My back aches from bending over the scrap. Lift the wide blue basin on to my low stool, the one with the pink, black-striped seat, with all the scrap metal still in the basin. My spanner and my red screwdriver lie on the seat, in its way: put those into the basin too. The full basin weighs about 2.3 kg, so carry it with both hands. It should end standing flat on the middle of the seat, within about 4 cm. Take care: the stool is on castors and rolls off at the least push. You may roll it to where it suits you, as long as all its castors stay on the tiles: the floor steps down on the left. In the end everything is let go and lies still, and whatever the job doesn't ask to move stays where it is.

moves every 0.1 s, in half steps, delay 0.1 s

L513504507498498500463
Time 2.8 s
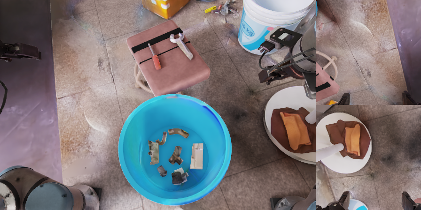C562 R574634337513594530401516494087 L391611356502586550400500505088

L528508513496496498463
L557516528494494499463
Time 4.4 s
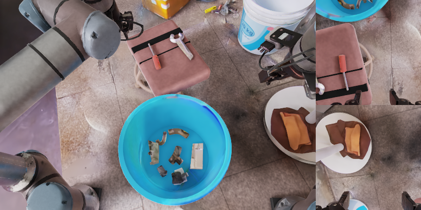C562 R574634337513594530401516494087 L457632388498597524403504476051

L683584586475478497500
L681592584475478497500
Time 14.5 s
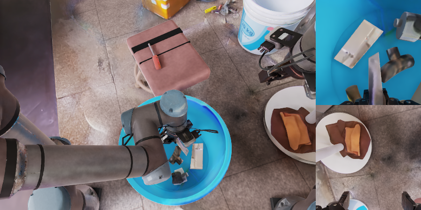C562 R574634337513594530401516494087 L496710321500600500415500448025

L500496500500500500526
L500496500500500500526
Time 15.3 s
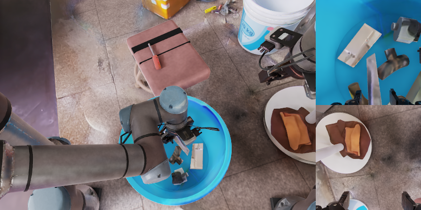C562 R574634337513594530401516494087 L496701321499600500415499448051

L497312508500506498500
L494298517500512498500
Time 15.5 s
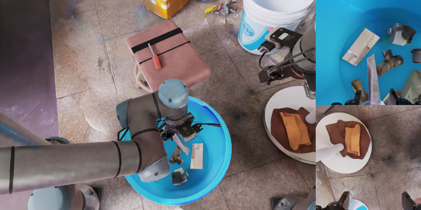C562 R574634337513594530401516494087 L496691321499600500414499448051

L486304552500516498500
L477316583500520500500
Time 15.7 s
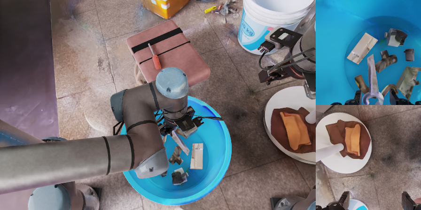C562 R574634337513594530401516494087 L496678322500600500413500451051

L468354626500520500500
L459390658500522500500
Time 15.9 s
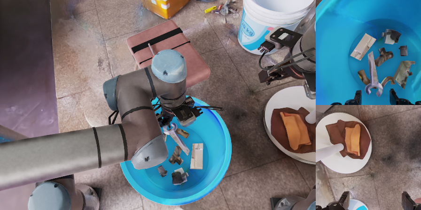C562 R574634337513594530401516494087 L495668328500600500411500454051

L452432682500522500500
L450464699500522500500
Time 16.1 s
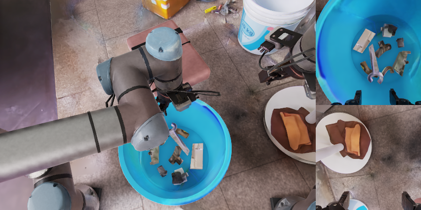C562 R574634337513594530401516494087 L492661338500600500409500459051

L447486707500522500500
L447500713500522500500
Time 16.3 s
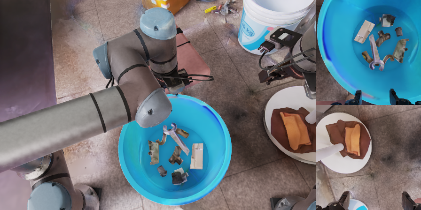C562 R574634337513594530401516494087 L489659350500600500407500463051

L447512711500520500500
L447520707500520500500
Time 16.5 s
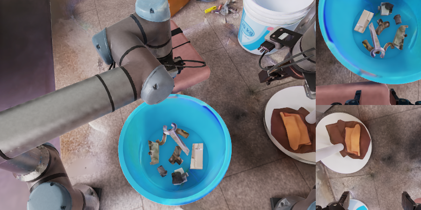C562 R574634337513594530401516494087 L486659362500600500406500467051

L452526686500518500500
L456530666500516500500
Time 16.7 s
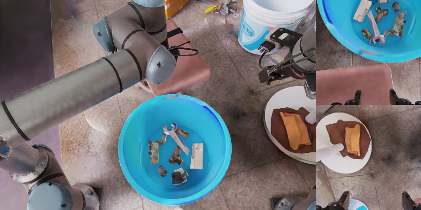C562 R574634337513594530401516494087 L483660375500600500404500471051

L466528629500514500500
L475526599500510500500
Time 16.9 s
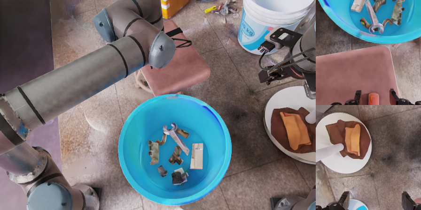C562 R574634337513594530401516494087 L481662384500600500403500474051

L483520564500506500500
L490514539
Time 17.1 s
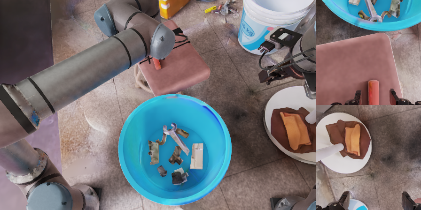C562 R574634337513594530401516494087 L480663389500600500403500476051

L495508523
L497506512
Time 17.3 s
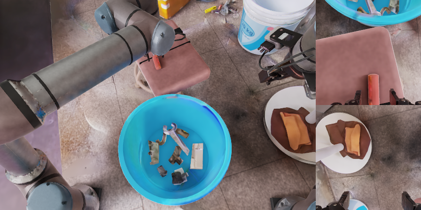C562 R574634337513594530401516494087 L479664391500600500403500477051

L499504508
L500504504
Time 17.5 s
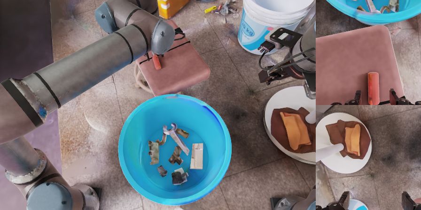C562 R574634337513594530401516494087 L479664392500600500403500477051

hold
hold
